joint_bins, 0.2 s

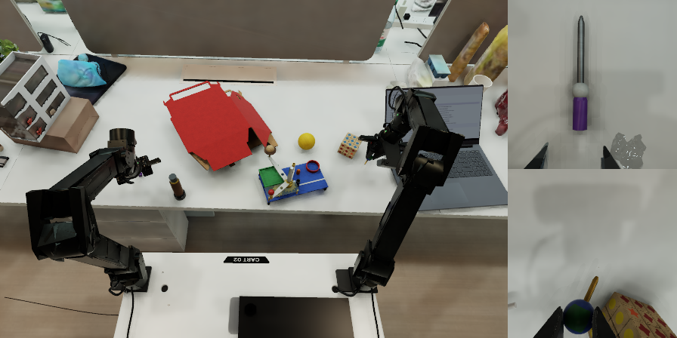R joints -19 121 99 -73 -12 162, 381 -395 57, -4 23 -97, 3 97 23, 21. L joints 6 81 45 -28 -7 -15, 312 359 48, 38 16 -91, 39 -92 0, 35. Camera -177 4 869, 53 -1 -85, 0 -100 2

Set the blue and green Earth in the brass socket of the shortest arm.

138 91 97 146 113 98 46 128 128 128 128 128 128 96
